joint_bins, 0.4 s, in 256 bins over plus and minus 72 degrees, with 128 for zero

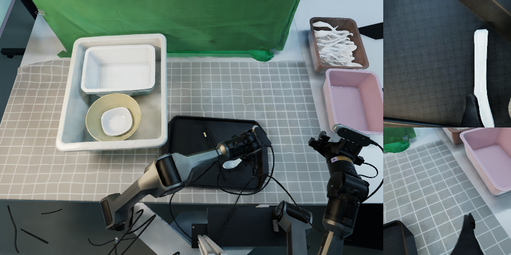R joints -25 40 -42 2 42 -2, 218 -387 275, 74 -32 -59, -39 -92 0, 53. L joints -66 132 -115 5 68 -13, 217 -164 67, 10 -16 -98, -85 -53 0, 37. Camera -26 43 943, 38 0 -93, 2 -100 1

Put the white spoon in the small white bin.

128 128 128 128 128 128 138 128 134 128 128 122 127 98
